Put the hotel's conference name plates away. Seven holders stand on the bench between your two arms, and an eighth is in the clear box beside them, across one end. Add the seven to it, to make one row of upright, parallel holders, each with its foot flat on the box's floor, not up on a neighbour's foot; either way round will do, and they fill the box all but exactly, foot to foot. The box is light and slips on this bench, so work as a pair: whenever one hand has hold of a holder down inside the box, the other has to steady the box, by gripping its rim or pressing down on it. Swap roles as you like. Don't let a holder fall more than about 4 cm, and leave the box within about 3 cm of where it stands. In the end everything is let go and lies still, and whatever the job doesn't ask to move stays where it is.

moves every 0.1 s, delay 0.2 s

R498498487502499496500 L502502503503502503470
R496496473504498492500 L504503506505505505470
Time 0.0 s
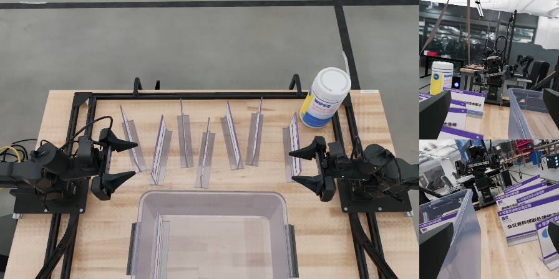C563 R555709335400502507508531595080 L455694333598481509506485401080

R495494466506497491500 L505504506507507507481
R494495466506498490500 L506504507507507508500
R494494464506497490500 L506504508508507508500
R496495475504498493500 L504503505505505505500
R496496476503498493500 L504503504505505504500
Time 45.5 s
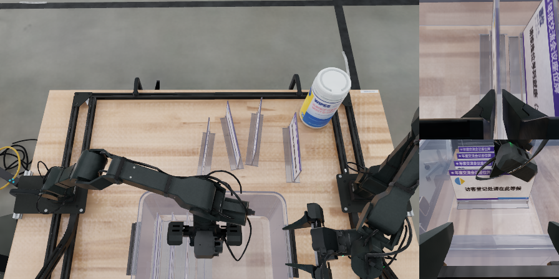C563 R547713283412547501501500600080 L498735282499588453400499500004

R502507501 L494502500
R502507501 L497502500
R502507501 L497501501
R502507501 L495501501
R502507501 L494502500
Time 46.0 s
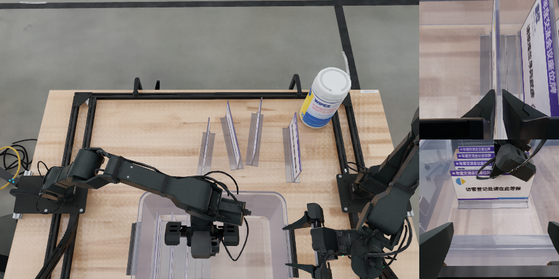C563 R547713283412547501501500600080 L496736282500588453400500500004

R502507501 L495502500
R502507502 L497501500
R502507501 L498501500
R502508501
R502508501 L498502500
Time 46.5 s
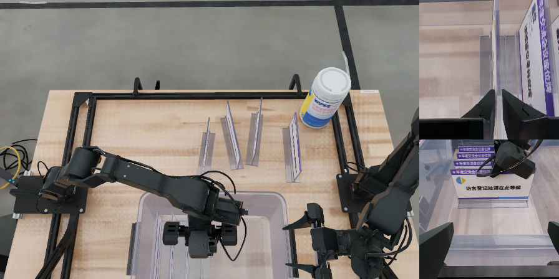C563 R547713283412547501501500600080 L495736282502588453400502501004

R502507501 L498501500
R502506501
R502507501
R502507501
R502507502 L501501500500500501517
R502507501 L504500500500500501517
R502507501 L503488499500500500513
R502507501 L503475500
R502498501503497496500 L500470500499496498500
R502489501505493494500 L498471500498492497500
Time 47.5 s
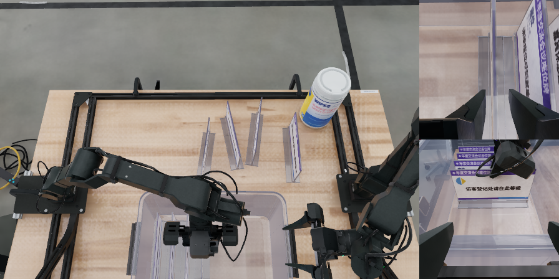C563 R547713283412547501501500600080 L495733282500588453400500501020

R499482508508489492470 L498477500497488497500
R496474516508487493470 L498482500496486496500
R496477515506490495481 L498488500496488497500
R497489513507489495500 L495485500496487496500
R497498513508486494500 L492478501495484495500
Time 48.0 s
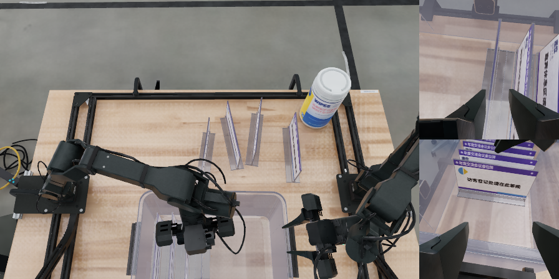C563 R547707287418558495486489598052 L494722282511586450401504483020

R493501522508484493500 L489479501495482495540
R491501530509484492500 L487484501495482495540
R490501535509485492500 L488491501495482495540
R490502535509485493500 L490493501495483495528
R493501522505490496500 L495496501496489497516
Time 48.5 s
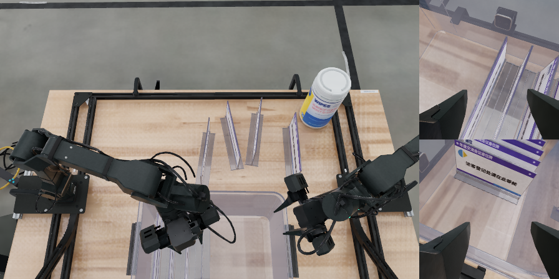C563 R544706298429569485462480590051 L489713282532581451410509456058

R493501522505491495500 L491496501497489496506
R492502529507489494500 L486495501496486495500
R494500524505490496500 L490496501496488497500
R494501522506489495500 L489496502496488497500
R491502529507488493500 L486495502496486496500
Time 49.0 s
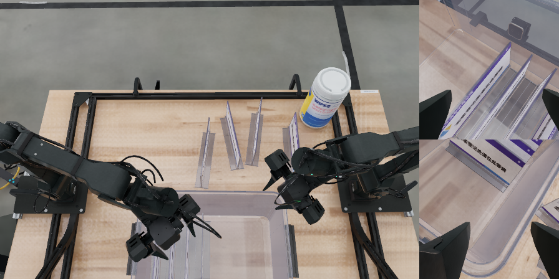C563 R539707313440577479440475576051 L483711282550574456426511434079

R493501524506491496500 L489496501497488497500
R493501523505490496500 L489495501497489496500
R491502528506488494500 L485493502496486495500
R494502523505490495500 L489495502496488497500
R494501522506490495500 L489496502496488497500
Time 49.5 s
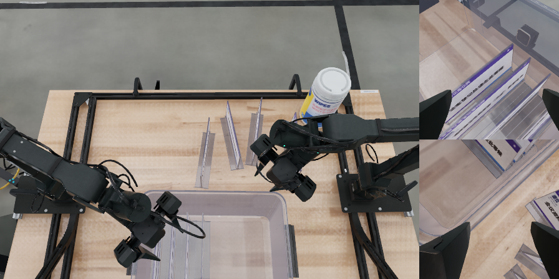C563 R535708325451584478428475565051 L477709282561570463439512422079

R491501529507489494500 L485495501496487496500
R493501524506491496500 L488495501497489496500
R494502524505490495500 L491496502496488496500
R492502529506488493500 L491496502496486495500
R493501524506490496500 L493497501497488497500
